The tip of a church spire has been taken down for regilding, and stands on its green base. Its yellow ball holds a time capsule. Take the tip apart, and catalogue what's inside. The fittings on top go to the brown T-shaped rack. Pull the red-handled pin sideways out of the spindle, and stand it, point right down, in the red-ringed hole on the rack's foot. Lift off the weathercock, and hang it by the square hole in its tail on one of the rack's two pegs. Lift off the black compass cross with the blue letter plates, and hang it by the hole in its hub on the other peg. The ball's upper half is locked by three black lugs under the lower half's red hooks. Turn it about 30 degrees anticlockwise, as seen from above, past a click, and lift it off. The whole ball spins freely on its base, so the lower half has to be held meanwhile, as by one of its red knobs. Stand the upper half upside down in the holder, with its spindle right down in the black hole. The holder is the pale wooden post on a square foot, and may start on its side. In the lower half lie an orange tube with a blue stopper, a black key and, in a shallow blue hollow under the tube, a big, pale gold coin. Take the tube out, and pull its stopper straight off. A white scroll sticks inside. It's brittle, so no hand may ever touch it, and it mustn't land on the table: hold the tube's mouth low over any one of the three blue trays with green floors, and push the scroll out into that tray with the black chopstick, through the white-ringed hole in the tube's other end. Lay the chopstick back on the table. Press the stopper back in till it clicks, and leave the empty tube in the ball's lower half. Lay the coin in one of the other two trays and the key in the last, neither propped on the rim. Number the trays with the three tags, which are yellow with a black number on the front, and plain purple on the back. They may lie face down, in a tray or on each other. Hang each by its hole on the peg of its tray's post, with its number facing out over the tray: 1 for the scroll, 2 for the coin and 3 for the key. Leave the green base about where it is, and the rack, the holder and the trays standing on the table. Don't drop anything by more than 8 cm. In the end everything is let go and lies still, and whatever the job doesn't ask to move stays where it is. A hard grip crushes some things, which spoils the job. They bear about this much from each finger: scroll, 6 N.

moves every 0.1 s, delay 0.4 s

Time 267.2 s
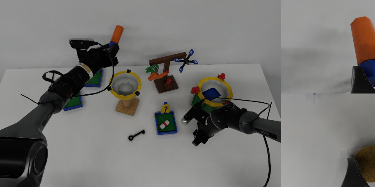C559 R556695316494599511568496573035 L477633372552515584582463456027

R500500500500500500511
R500500500500500500505
hold
hold
hold
R499495500 L510501502500500502490
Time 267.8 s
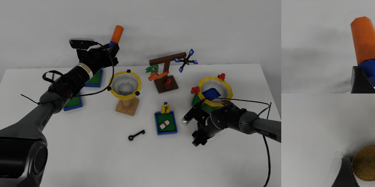C559 R556695316494599511568496573046 L477633372552515584582463456027

R499491500501500500500 L520501504501499505490
R500478500505500502500 L540503503500498510490
R501465500508500504500 L556505502499498514490
R512454501513504505500 L568509494497499517490
R523449501515508506500 L572513487495501518490
R541448500516515506500 L571516476493503518490
R553448500517519506500 L569518469492505517490
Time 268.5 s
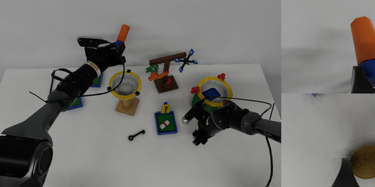C559 R556692316492599515568495573046 L484633374550518585585469457026

R562450499518522504500 L565519462491507517490
R564451499518524503500 L563519459491508516490
R562452503518524502500 L563520461491509515490
R561453506518523501500 L564521465491510514490
R548463505514518500500 L567524470492511512490
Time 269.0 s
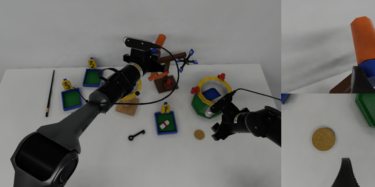C559 R570671318489592537581487558046 L514638367547537580588486455027

R535470505511513499500 L569526473494511511490
R518478506507507499500 L565527472494511509490
R508484506506503500500 L561527469495511508490
R503488505504501500500 L545521473496509506490
R501490504504501500500 L532515478497507505490
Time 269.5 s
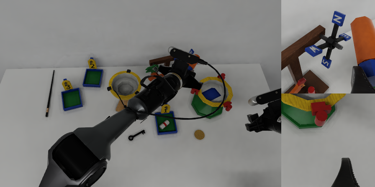C559 R594655320502582558595480526046 L543646355548555568583495445027

R500490504503500500500 L517507487498504503490
R500490504503500500500 L507501494
R500491503 L503499497
R500495501 L502498498
R500498500 L502499498
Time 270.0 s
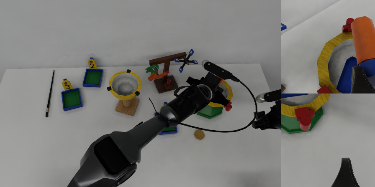C559 R597653320504580560595479521046 L564656346551564558576498435027

L501499498
L501500498
L501500498
L501500498
hold
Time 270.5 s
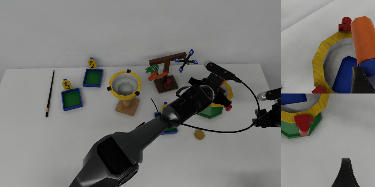C559 R597651321504578562595479520046 L564656345551564557576498435027

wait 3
L500504501
L499508501500500501490
L499516503499500502490
L498523504499499503490
L499526504498499503490
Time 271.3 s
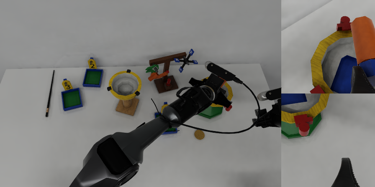C559 R598651321504578562596479520046 L565657345551565557575498434027

L498526504
L499519504
L499512505
L499505505
L498502505
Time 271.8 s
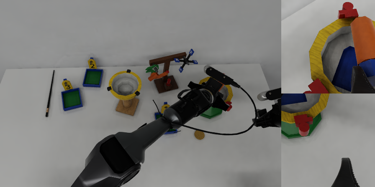C559 R598651321504578562596479520046 L564664344549568555575499434027

L498501505
L498501505
L498501505
L498501505
L498501505
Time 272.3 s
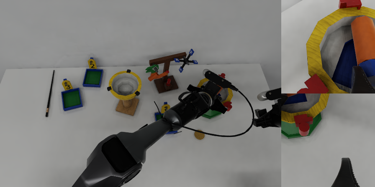C559 R598651321504578562596479520046 L565667344548568554575499434027

L498501503
L499501502
hold
hold
hold
hold
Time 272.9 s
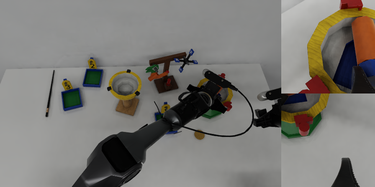C559 R598651321504578562596479520046 L565667345549568555575499434027

L500500500500500501514
L500500500500500501508
L500500500500500501505
hold
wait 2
L499496497
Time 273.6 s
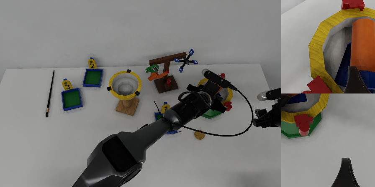C559 R598651321504578562596479520046 L565668345548568555576499435035

L500491495500501500500
L497480491500502499500
L495469487501502498500
L492473472498506502500
L492483459494509507500
